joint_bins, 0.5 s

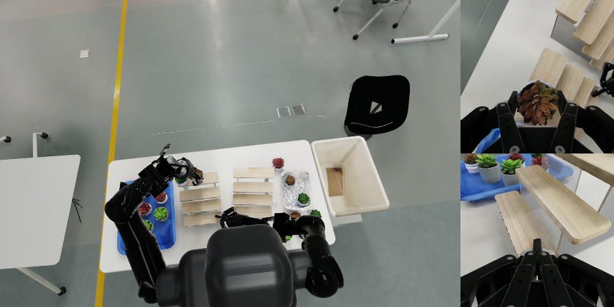R joints 35 -3 -13 62 -126 -21 -9, 265 76 68, 31 81 -49, 93 -36 0, 0. L joints -111 20 47 -78 -106 26 26, 428 154 251, 16 -30 -94, -87 -50 1, 59. Camera 24 4 1356, 41 0 -91, -4 -100 -1

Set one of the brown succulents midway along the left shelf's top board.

128 128 128 128 128 128 128 0 128 125 133 129 125 124 128 138
